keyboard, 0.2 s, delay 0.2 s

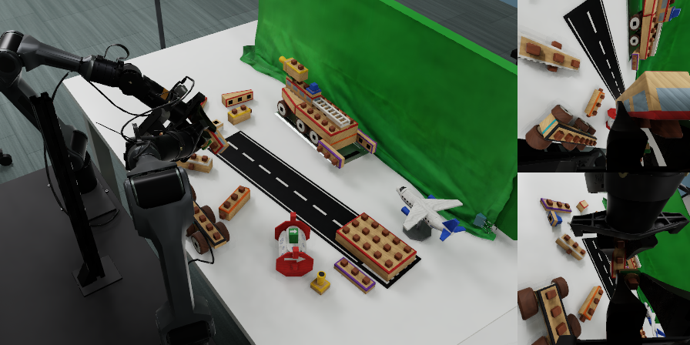R -136 803 999, 44 47 76, 67 -74 7, 30. L -127 829 1064, 75 66 -3, 66 -75 9, 31. Camera 994, 0 67 74, 100 0 0

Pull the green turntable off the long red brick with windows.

R> s1 x30 L> x31
